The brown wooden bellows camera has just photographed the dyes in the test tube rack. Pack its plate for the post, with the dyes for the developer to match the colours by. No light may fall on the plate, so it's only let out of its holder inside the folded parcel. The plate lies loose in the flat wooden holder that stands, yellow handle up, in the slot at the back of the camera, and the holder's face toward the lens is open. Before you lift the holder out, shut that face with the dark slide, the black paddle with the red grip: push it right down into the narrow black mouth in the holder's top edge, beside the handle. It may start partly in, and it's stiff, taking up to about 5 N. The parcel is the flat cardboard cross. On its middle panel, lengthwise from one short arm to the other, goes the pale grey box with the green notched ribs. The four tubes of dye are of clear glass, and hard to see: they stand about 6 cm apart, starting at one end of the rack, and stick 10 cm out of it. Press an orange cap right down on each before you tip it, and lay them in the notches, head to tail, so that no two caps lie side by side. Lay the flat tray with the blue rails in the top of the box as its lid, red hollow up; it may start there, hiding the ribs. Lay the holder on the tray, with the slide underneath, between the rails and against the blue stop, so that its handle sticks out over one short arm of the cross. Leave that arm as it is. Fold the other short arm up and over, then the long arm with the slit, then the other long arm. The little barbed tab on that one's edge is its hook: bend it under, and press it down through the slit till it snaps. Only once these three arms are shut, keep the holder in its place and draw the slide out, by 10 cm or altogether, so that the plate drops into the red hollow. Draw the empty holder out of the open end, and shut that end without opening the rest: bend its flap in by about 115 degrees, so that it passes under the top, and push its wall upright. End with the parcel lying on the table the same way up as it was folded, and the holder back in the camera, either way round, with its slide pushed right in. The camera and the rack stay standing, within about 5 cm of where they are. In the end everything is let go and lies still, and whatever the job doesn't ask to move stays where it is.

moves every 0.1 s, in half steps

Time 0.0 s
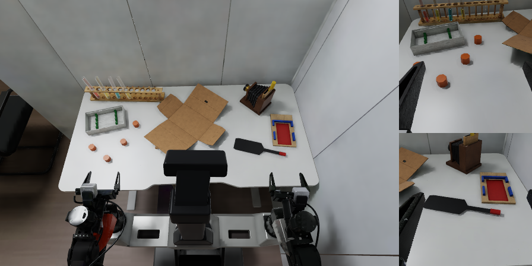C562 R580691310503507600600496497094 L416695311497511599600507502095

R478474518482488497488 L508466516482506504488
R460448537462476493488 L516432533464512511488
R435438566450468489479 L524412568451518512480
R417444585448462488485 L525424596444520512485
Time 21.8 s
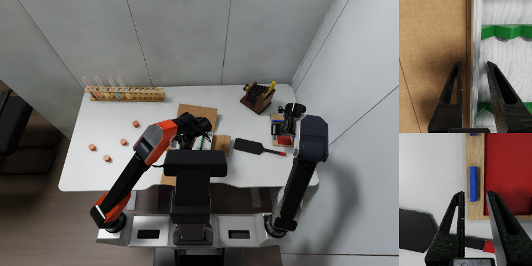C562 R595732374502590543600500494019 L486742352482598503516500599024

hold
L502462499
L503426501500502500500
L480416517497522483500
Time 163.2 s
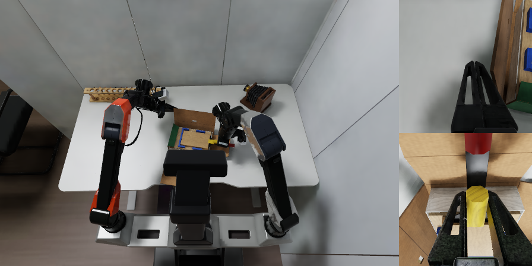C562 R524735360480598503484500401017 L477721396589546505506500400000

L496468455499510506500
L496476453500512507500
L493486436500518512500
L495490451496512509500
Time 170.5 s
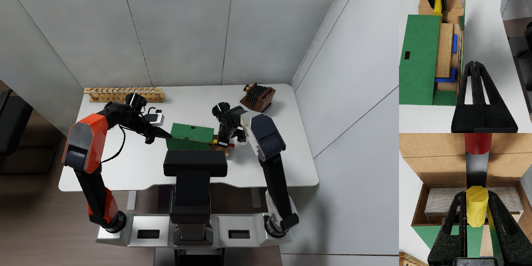C562 R524735360480598503484500401017 L477696346582557490488500401000

L556504488
L535504492
L527504495
L525506498
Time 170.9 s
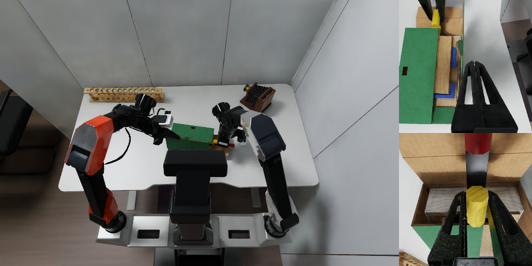C562 R524735360480598503484500401017 L484696345582557489487500401000

L526506500
L522506501
L519506500
L517506501
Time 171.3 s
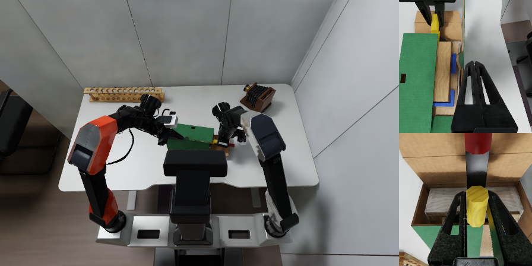C562 R524735360480598503484500401017 L488697345581557489487499401000

L517504501
L515504502
L513504501
L507504500
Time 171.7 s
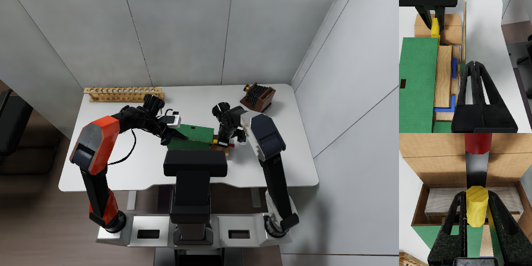C562 R524735360480598503484500401017 L490697345581557488486499401000

L503504501
hold
hold
hold
hold
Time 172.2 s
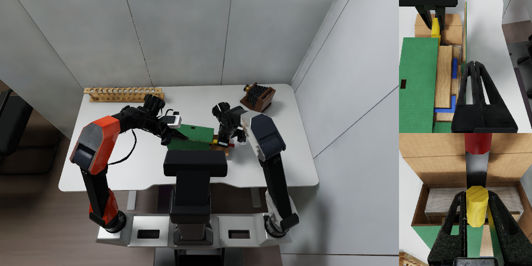C562 R524735360480598503484500401017 L491698345581557489486500401000

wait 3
L501506509
L500512519
L499512517
L499508517
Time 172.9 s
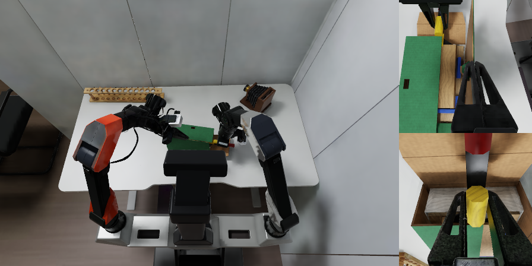C562 R524735360480598503484500401017 L491699348581558489486500401000

L500504519
L500504519
L500504514
L499508513
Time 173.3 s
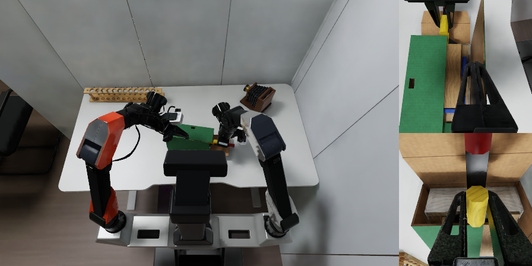C562 R524735360480598503484500401017 L492700351581558489486500401000

L499508513
L499512513
L498508508
L498504504
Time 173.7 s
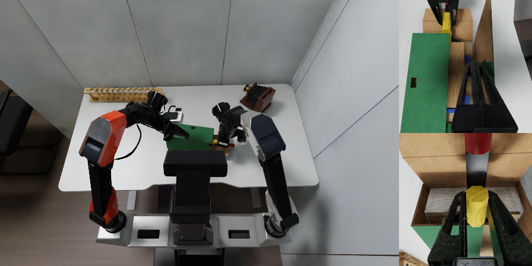C562 R524735360480598503484500401017 L492702352581558489486499401000

hold
hold
hold
hold
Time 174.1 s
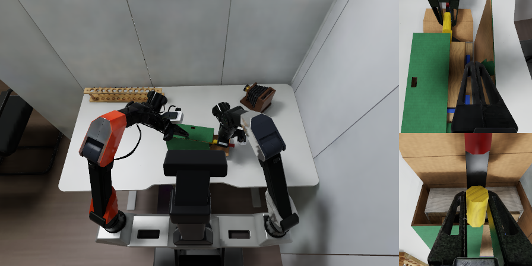C562 R524735360480598503484500401017 L492702352581558489486500401000

hold
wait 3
L490496488500500504500
L479490473500500507500
L469490465502500511500
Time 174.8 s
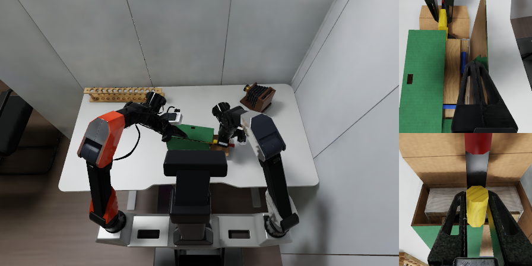C562 R524735360480598503484500401017 L490702351580559488486499401000

L462492462503502512500
L471514476501500509500
L482534490501498506500
L495532522
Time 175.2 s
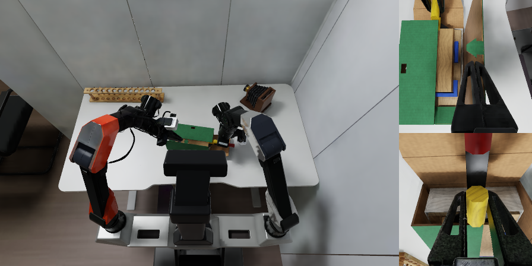C562 R524735360480598503484500401017 L485703346577563489485501401000

L500524545496500505500
L508514566497500492500
L510516572497498483500
L505528568495498489500
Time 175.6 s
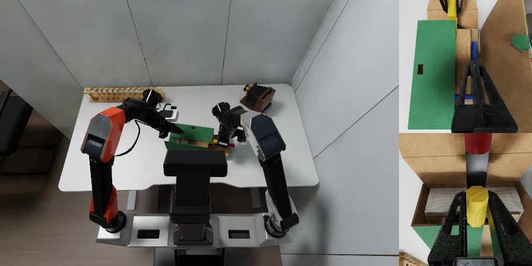C562 R524735360480598503484500401017 L486705358581558488485501401000

L505536565
L508542561
L509550556
L504538533
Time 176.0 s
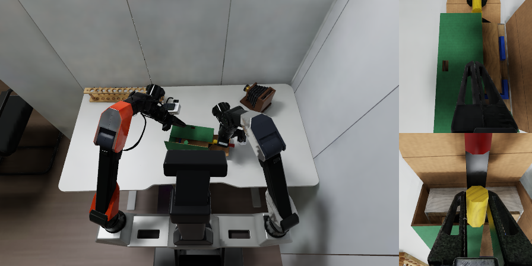C562 R524735360480598503484500401017 L488711369581557488485501401000

L503538524
L503536524
L504534526
L502528515
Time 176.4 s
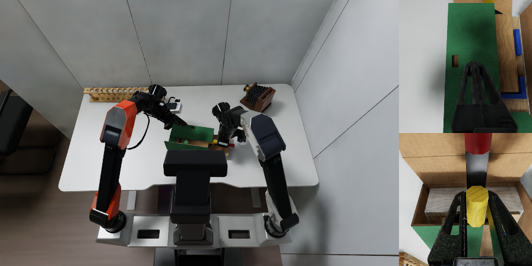C562 R524735360480598503484500401017 L488717373581558488485500401000

L502524511
L501522509
L501520509
L501520506
